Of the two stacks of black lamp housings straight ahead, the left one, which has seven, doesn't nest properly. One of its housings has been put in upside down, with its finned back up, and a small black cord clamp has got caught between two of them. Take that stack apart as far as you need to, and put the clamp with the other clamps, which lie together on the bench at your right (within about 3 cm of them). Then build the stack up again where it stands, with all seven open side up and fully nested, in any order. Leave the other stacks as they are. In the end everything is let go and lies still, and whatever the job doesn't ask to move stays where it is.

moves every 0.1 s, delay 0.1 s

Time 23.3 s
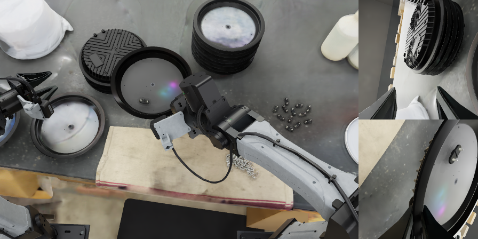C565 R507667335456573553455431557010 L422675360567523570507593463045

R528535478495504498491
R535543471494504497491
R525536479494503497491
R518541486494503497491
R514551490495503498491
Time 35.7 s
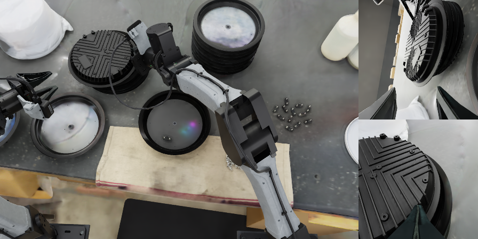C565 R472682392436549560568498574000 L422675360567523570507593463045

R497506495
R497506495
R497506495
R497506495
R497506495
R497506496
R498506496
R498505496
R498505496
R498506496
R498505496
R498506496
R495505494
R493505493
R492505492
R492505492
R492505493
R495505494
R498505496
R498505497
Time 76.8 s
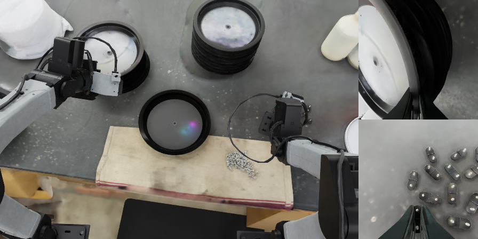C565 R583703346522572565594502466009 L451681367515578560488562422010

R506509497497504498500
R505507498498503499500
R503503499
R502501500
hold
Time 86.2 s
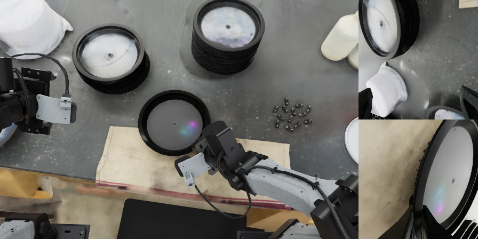C565 R521699321460578549453437561010 L432659337515578561488562423097

R493467511507500505491
R494475511506501505491
R496481507505500503491
R496482506505500503491
R496481507505500504491
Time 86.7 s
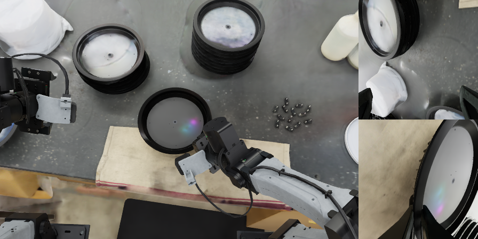C565 R521695322460577549453437561010 L432659337515578561488562423097

R496483507505500503491
R497488505503500502491
R499495502
hold
hold
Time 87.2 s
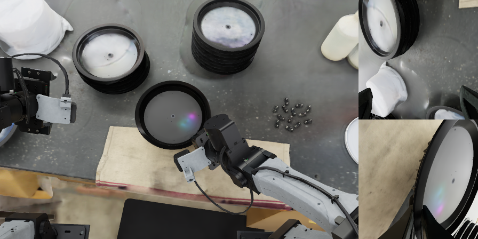C565 R520690323458574552455433558010 L432659337515578561488562423097

hold
R501485500
R501469500
R489452511
R477442524504500504491
R470457531503501503491
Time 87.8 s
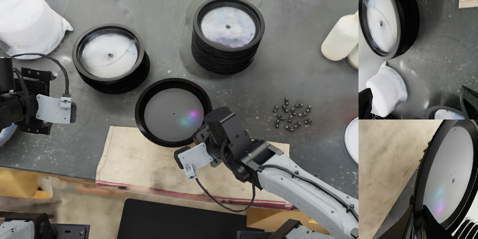C565 R519680324459575551454434559010 L432659337515578561488562423097

R469481531
R470503527497501498491
R480512515495501497491
R478508517497501499491
R474504522
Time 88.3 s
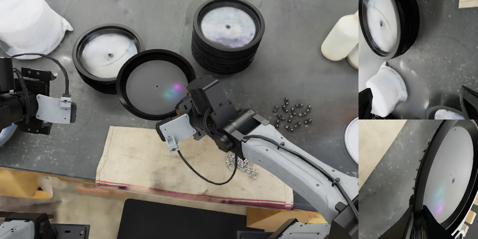C565 R508669336456573553455431557010 L432659337515578561488562423097

R467503529
R475506520
R475507519497501499491
R473507522497501499491
R466506528
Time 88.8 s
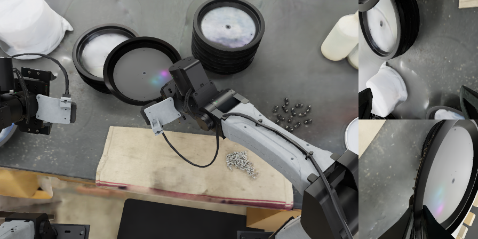C565 R499667346455572553455431557010 L432659337515578561488562423097

R475509519498502499491
R475510518497502499491
R473509521497502499491
R467507529
R475510520
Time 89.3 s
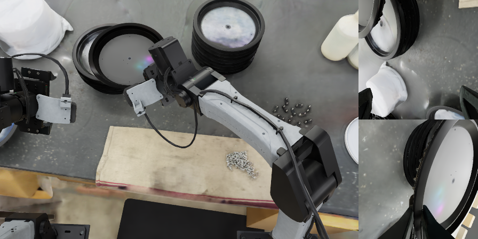C565 R488665357455572552456431557010 L432659337515578561488562423097

R476511518
R477511516497501499491
R474510519
R477512515
R481513511
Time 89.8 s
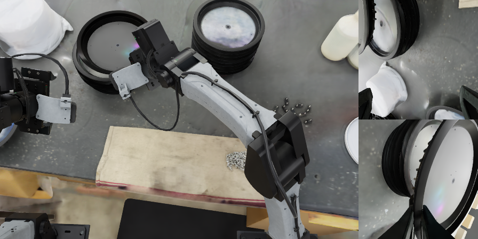C565 R480664366455572552456431557010 L432659337515578561488562423098

R484514508
R486514507
R487514507
R488515506
R488516505
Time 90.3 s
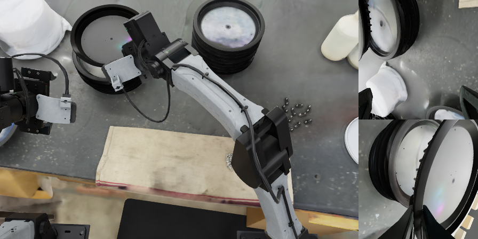C565 R475663370454572552456431557010 L432659337515578561488562423098

R488516504498501499491
R488516504498501499491
R491517502497501499491
R493517500497502498491
R494518499497502498491
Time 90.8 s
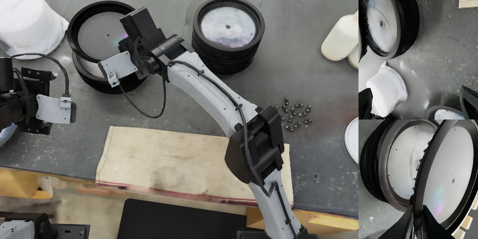C565 R473662373454572553456430557010 L432659337515578561488562423098

R494517499498502498491
R494517499498501499491
R494517499497501499491
R495516499
R497511500
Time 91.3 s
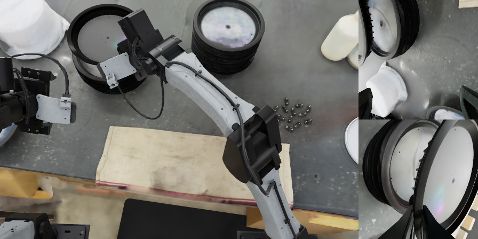C565 R472665372455573551456432559010 L432659337515578561488562423098

R499503500
R500497501
R500497501
R500497501
R500497501
R500497500
R500497500
R500497500
R500497500
R500497500
R498504500
R496510500
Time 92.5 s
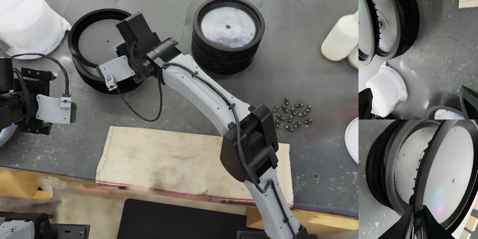C565 R472667372455574551456433560010 L432659337515578561488562423098

R496516498
R499524495498500497491
R501530493496500496491
R503532493496500495491
R504531494496500496491
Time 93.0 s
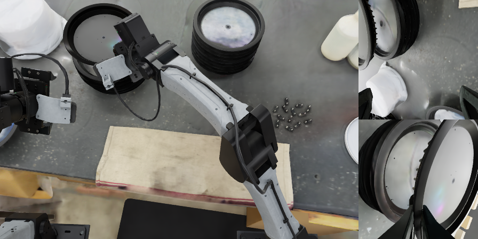C565 R469667374453570554458429556010 L432659337515578561488562423098

R504531494496500496491
R505531494496500496491
R505526494496500496491
R505523493496500496491
R505520494496500496491
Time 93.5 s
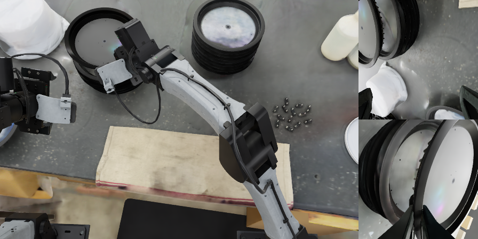C565 R469671374453570554458429556010 L432659337515578561488562423098

R505520494496500496491
R505520494496500496491
R505520494496500496491
R504518494496500497491
R503512496497500498491
R501507497
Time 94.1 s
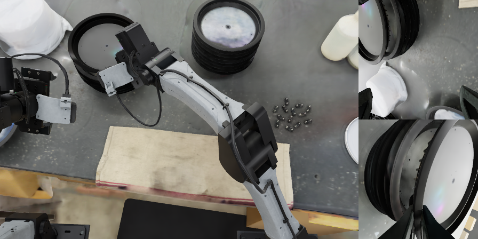C565 R470674373455572552457431558010 L432659337515578561488562423098

R500504498
R500503498
R501503499
R501502500
R500501500
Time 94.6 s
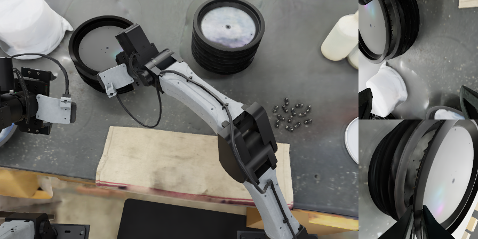C565 R470675372455573551456432559010 L432659337515578561488562423098

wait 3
R500505501
R500510501
R500510501500500499514
R500506501501500500512
R500502501501500500509
R501504500
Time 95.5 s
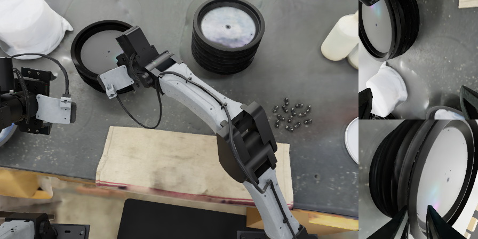C565 R470677372455573552457432559022 L432659337515578561488562423098

R501504499
R501504499
R504498496500500499510
R507493493500500499510
R513482486500500499520
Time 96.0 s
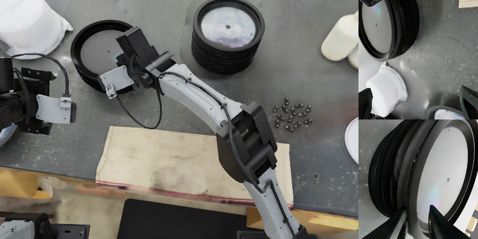C565 R470677372455573552457431559028 L432659337515578561488562423098

R519474479499500499515
R526461472500499500529
R530450467502499502523
R532448465502500502531
R532453465502500501521
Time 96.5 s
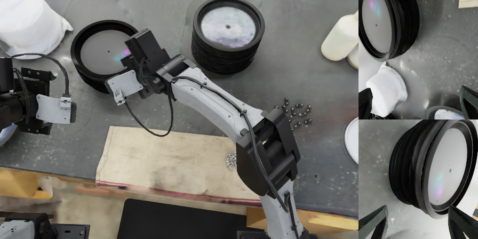C565 R478669363456574551456433560073 L432659337515578561488562423098

R526465471501500500520
R521476475500500500511
R513487484500499499505
R508494490
R505497494
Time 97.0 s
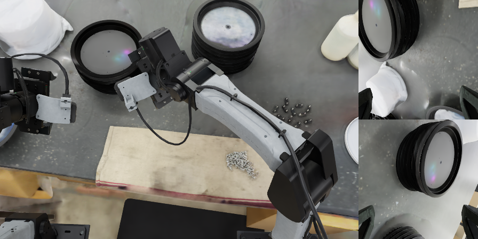C565 R486657354455572552457431558098 L432659337515578561488562423098

R505497494
R505497494
R504496495
R503495496
R502495498
R501497498
